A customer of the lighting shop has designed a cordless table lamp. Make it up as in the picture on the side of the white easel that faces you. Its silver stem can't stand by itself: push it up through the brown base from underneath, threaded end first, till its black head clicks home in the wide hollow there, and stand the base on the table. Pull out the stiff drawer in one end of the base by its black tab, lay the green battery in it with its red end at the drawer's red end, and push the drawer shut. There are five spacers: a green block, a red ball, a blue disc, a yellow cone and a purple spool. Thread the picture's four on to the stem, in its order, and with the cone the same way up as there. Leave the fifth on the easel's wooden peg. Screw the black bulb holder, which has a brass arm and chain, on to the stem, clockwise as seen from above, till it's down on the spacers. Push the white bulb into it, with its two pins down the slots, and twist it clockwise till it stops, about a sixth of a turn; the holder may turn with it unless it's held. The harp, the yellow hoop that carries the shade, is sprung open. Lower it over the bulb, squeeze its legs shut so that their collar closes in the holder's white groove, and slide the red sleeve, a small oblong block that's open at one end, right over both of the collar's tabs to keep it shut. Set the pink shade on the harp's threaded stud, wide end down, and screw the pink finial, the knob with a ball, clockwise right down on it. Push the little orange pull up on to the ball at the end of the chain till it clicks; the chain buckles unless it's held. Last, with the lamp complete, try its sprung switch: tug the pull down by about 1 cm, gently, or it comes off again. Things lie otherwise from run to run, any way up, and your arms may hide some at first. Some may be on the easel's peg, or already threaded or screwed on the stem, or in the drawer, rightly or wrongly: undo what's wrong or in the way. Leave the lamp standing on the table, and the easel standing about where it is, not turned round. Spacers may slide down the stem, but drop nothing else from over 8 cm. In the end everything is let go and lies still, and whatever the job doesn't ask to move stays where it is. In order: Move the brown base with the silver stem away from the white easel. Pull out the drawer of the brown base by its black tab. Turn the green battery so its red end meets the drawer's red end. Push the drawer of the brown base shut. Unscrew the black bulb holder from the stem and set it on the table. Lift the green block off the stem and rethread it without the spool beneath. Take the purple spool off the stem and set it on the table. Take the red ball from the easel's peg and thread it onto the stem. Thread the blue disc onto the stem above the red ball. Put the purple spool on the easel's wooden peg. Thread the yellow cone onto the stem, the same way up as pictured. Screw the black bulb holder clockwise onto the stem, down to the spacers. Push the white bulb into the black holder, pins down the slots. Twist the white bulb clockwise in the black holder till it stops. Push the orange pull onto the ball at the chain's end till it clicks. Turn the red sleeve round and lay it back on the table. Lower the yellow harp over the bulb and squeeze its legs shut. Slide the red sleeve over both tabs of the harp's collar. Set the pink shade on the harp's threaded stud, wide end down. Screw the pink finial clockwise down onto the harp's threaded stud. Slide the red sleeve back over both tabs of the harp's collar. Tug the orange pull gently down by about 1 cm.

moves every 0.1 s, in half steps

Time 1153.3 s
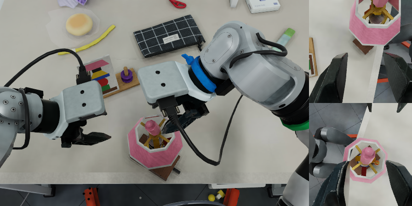C564 R505600290445580477467504594056e561579277 L480609291560578517521505402042e436579242

R535512530486502535521 L517500506504522535500
R524532523485498541500 L515498506504520535500
R519550514485492541500e555562498 L515498506504520535500
R517552508487490543500e549560493 L515498506504520535500
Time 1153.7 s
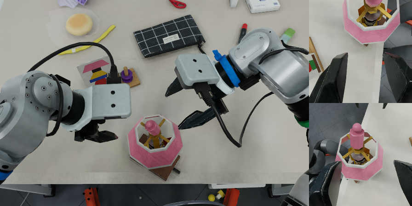C564 R511606296428563471467506594068e571590277 L484610291544589510505508400042e442574248

R520558504485490543500 L513500507506520535500
R522566500483490542500 L513500507506520535500
R525562495487494543500 L513498507506520535500
R527560489491496545500 L513498507504520535500
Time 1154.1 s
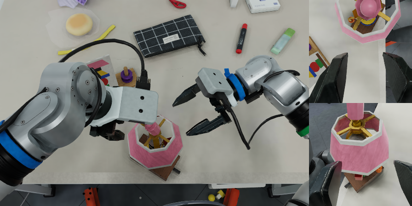C564 R516621297416541464464508593068e578602274 L487611291525597506489509401042e449569253

R517532490497498532500 L505496507504512523500
R507528487498498532500 L505498507504512523500
R504532486494500534500 L507498507505512525500
R503532490493502529500 L507498507506510523500
